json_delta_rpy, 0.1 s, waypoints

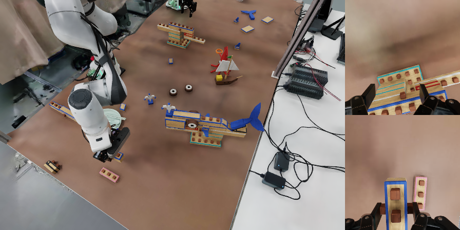R 441 -999 126, 5 -6 -100, 10 -99 7, 54. L 261 87 197, -2 0 -100, 97 -25 -2, 74. Camera 838 -1160 901, -28 50 -82, 88 48 -1

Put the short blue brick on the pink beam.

{"right": {"position": {"x": -47.4, "y": -23.4, "z": -50.9}, "rotation": {"roll": 3.9, "pitch": 2.7, "yaw": -4.0}, "grip": 0.15}, "left": {"position": {"x": 0.3, "y": -0.2, "z": -0.2}, "rotation": {"roll": 0.1, "pitch": -0.3, "yaw": -0.3}}}
